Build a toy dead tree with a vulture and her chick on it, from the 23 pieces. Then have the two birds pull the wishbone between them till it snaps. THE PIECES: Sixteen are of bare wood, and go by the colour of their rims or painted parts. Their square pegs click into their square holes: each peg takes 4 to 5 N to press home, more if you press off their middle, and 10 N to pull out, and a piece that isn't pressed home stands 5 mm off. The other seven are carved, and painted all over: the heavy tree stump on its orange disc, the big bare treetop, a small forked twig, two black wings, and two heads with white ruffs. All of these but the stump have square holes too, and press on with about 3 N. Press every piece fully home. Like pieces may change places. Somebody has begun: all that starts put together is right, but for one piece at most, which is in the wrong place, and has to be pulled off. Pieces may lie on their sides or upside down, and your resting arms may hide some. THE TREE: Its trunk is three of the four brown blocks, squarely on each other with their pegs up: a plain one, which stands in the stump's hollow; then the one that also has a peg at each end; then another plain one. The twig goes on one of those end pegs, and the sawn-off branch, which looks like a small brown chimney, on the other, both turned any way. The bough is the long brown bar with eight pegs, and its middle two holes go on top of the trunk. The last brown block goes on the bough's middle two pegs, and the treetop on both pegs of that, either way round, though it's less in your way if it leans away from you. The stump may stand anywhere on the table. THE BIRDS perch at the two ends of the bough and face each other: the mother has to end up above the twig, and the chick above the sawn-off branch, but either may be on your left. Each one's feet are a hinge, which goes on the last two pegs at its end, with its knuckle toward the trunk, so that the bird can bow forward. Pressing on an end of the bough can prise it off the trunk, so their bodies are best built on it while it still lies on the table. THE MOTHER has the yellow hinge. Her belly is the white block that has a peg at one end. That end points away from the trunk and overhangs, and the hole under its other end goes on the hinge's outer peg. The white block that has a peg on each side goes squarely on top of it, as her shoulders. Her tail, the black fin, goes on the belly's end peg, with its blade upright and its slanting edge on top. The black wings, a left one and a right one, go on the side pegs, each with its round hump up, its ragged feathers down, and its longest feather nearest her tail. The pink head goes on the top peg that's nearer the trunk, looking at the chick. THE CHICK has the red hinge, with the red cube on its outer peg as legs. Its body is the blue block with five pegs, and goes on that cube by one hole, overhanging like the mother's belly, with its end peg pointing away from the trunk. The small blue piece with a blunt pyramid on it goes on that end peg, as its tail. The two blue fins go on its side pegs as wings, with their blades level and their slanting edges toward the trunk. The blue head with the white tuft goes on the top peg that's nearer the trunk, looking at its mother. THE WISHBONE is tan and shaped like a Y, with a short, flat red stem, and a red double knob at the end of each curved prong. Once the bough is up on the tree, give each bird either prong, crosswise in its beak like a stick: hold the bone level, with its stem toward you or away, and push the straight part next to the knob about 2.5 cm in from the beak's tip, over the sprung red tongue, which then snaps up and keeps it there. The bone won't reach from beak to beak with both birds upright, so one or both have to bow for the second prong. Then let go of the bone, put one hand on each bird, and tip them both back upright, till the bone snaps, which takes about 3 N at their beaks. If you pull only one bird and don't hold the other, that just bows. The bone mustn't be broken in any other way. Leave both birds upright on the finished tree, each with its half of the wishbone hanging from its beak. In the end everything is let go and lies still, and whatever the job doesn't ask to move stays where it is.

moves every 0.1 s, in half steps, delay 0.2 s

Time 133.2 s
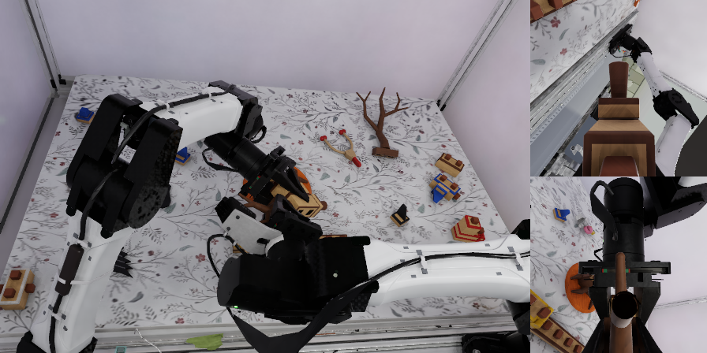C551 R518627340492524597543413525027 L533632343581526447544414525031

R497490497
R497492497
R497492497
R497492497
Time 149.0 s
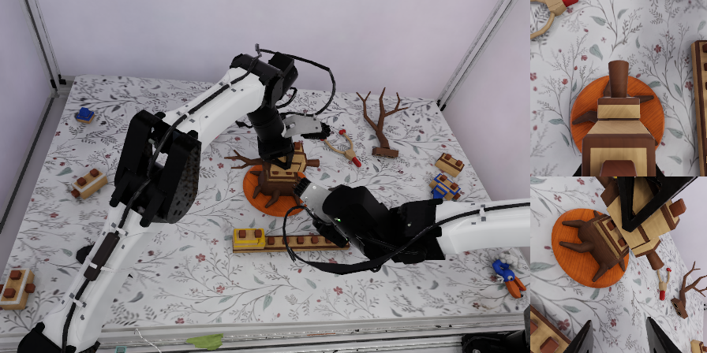C551 R548653362481557580550436558049 L531653385547588502506499400031

R484502497498496505500 L501504502
R487502498 L501504502
R491504499 L501504502
R494504500 L501504502
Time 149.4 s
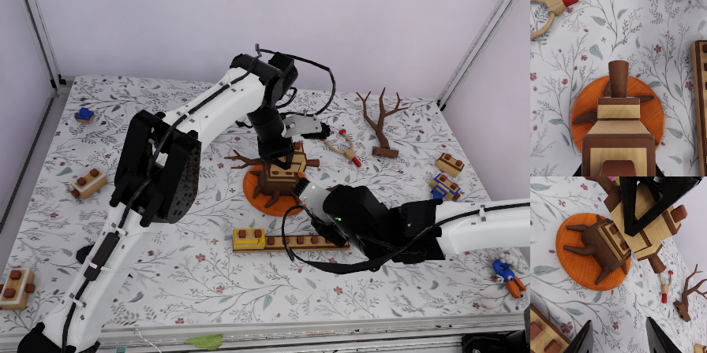C551 R547653361479557579550437559049 L531653385547588502506499400031

R496504499
R498504501
hold
hold
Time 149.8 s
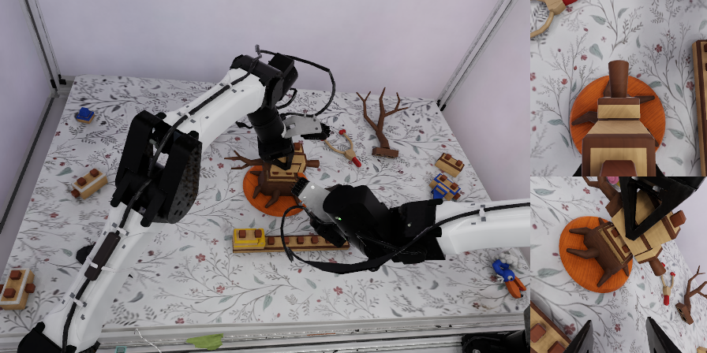C551 R546653361477557579551438560049 L532654385547588502506499400031

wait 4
L501502502
L501506502502498499490
L503510501
L503516501
L501510502
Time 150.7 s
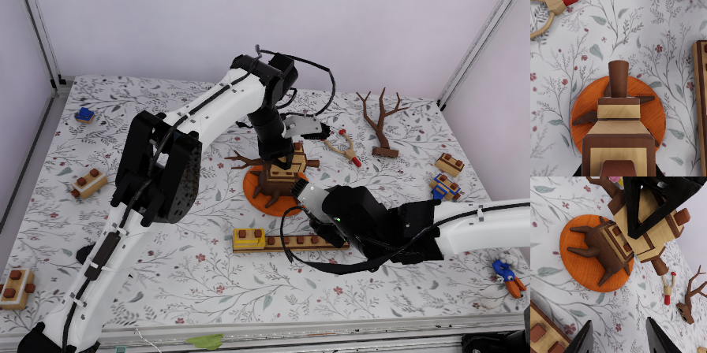C551 R546653361478558579550438560049 L532654386547588502506499400031

hold
L501500502
hold
hold
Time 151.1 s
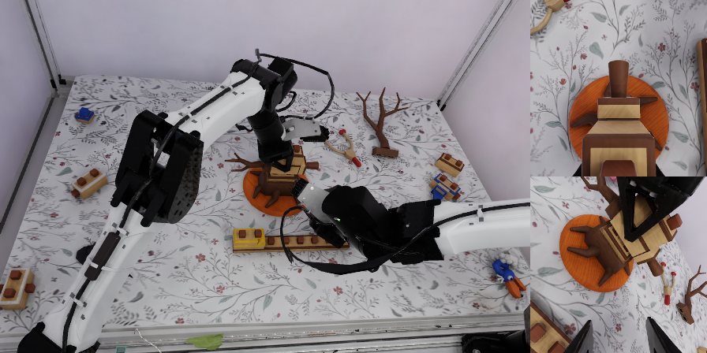C551 R546653361478558579550438560049 L532656386547588502506499400031

hold
L500492500
L499490498
L499490498
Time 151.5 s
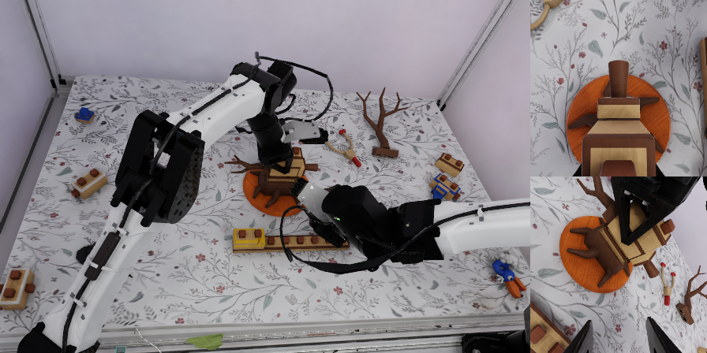C551 R546653361477558579550438560049 L532658386547588502506499400031

L500490500
L500492500
L500492500
L500492500
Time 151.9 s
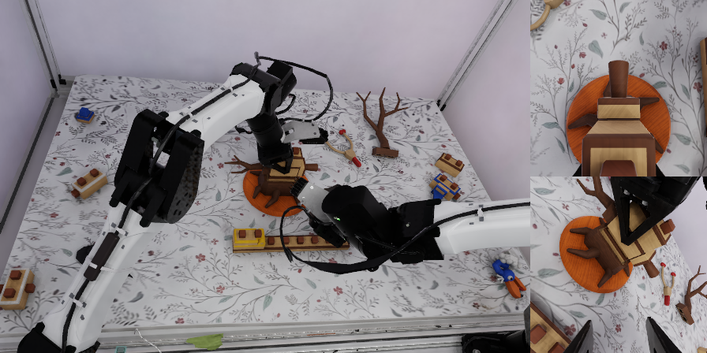C551 R546653361477558579550438560049 L532657386547588502507499400031

L500494500
L500496500
hold
L499504498
L500508500
L500508500
